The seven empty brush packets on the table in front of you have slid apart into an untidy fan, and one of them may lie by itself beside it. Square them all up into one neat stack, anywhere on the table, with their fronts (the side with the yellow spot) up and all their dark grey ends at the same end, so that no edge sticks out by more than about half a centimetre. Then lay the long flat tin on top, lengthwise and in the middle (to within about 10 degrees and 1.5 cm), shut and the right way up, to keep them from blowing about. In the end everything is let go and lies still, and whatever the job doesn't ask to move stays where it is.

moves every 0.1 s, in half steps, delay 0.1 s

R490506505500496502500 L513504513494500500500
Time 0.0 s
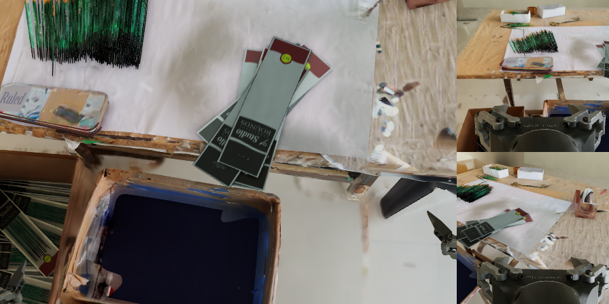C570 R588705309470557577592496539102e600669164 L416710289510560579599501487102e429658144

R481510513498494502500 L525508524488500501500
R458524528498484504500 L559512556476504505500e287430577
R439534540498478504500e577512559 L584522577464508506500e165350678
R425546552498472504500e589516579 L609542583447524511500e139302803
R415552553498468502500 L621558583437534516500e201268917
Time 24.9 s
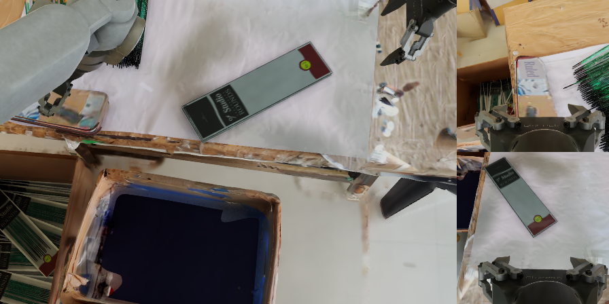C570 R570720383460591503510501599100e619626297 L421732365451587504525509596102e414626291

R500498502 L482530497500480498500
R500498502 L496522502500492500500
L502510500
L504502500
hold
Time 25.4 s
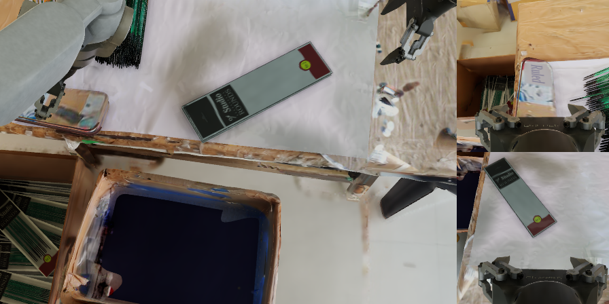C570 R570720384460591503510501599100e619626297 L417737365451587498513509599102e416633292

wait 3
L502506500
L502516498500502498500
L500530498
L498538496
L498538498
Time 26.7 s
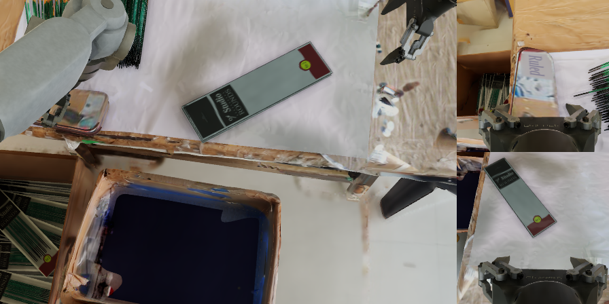C570 R570720384460591503510501599100e619626297 L417747365451587499514509599092e418637292

L498500498500500500478
L498500498498500500490
L498494498498500500491
L498490498500500500491
L498484500
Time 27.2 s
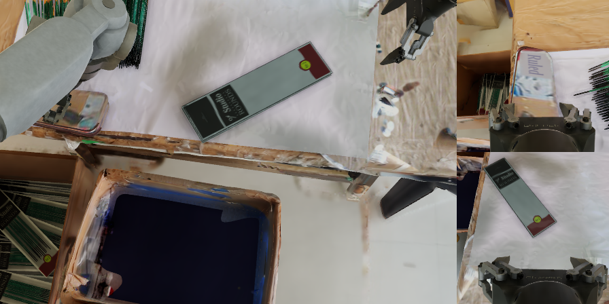C570 R570720384460591503510501599100e619626297 L417747364451587499514509599076e419637292

L498480502
L498486502e492506496
L498494502e496510496
hold
hold
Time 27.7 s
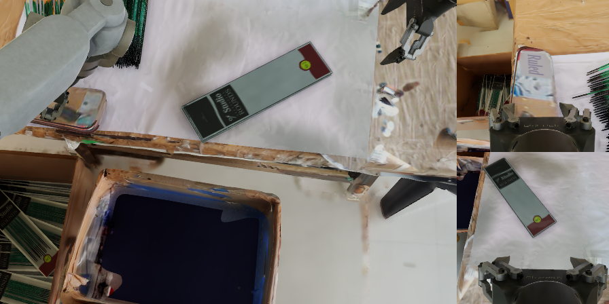C570 R570720384460591503510501599100e619626297 L417744364451587499514509599076e417636291

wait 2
L500486500
L500472500
L510448505500506500490
L520434505500512500490
L550450509500532500490
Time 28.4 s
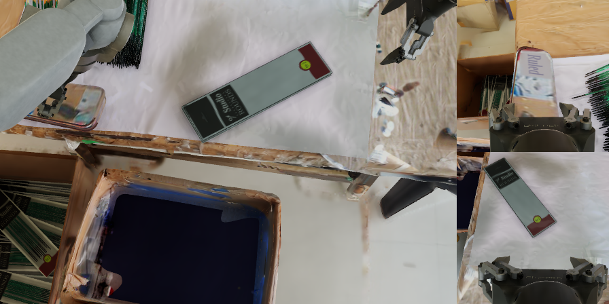C570 R570720384460591503510501599100e619626297 L418737364451587500516509598076e415634291

L572472508500550500490
L594494504500564500490
L600498506500568500490
L604500502498568500490
L604498504498568500490
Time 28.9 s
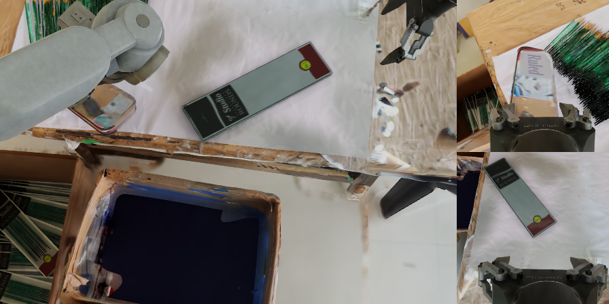C570 R570720384460591503510501599100e619626297 L440732367458587525565510575076e413626291

L604498506500568500490
L604500506500568500490e513462511
L604500502500568500490e519458513
L600496506500568502490
L598500504500566502490
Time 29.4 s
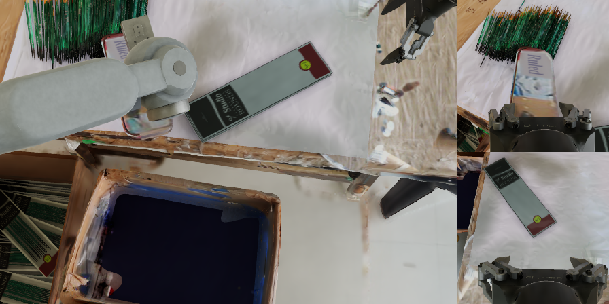C570 R570720384460591503510501599100e619626297 L466732370480587544597510524076e415620293

L600500504500566500490
L598500504500566500490e531462516
L596500506500566502490e539460518
L596498510500566502490
L589498511500564502490
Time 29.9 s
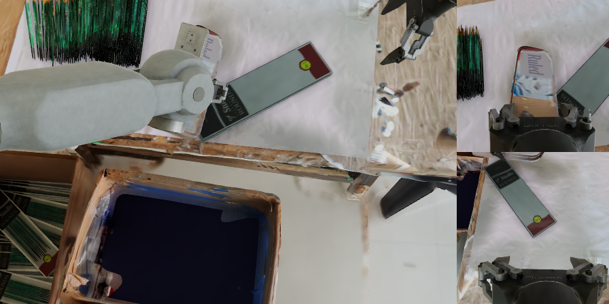C570 R570720384460591503510501599100e619626297 L493733370510588547592509463076e423613296

L589498513500564502490
L591496513500564502490e563476520
L577504515502556500490e565482520
L563508518502548502490
L533528516502528502490
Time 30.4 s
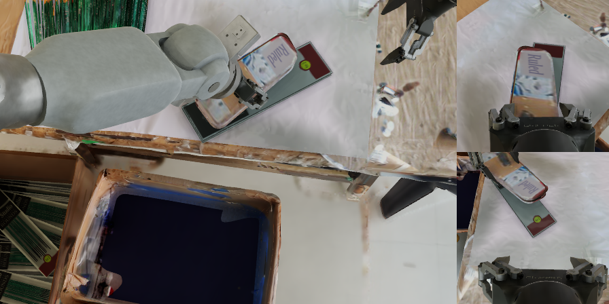C570 R570720384460591503510501599100e619626297 L516734371533588534559509420076e435611300

L517538515502512500490
L500546504
L500536504
L502522506
L500516504
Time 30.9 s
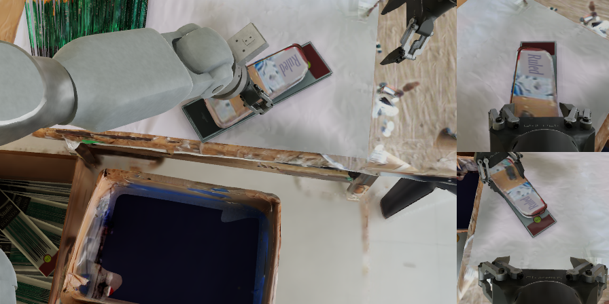C570 R570720384460591503510501599100e619626297 L518743373534588533555510417076e440615302

L502510502
L500506502
hold
hold
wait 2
L500502500500500500527
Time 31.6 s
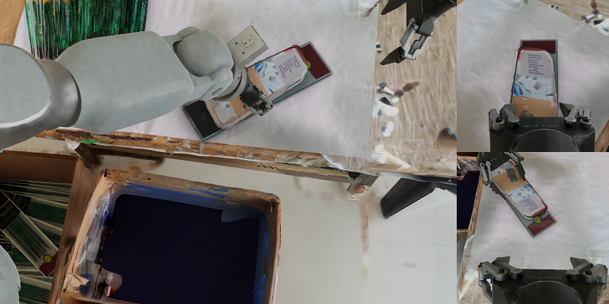C570 R570720384460591503510501599100e619626297 L518744373534588533555510417076e441617302

L500500500500500500527
L500498500500500500521
L500496500500500500506
L498474498
L496452498
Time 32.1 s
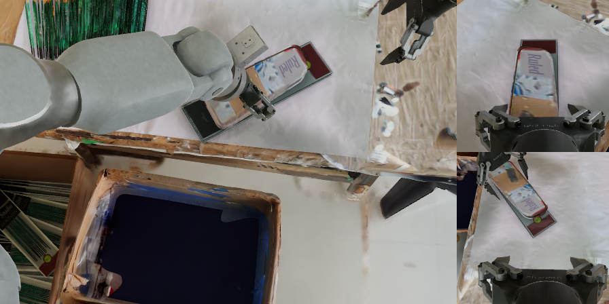C570 R570720384460591503510501599100e619626297 L518743373534588533555510417102e439614301

L477424487
L462410472
L464424468
L476446469
L489476477
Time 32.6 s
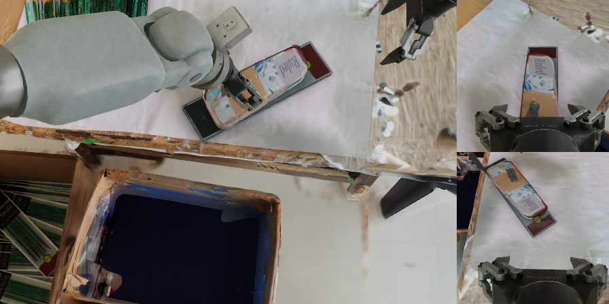C570 R570720384460591503510501599100e619626297 L510725368534588533555510417102e431603298

L496490492
L500500496
hold
hold
hold
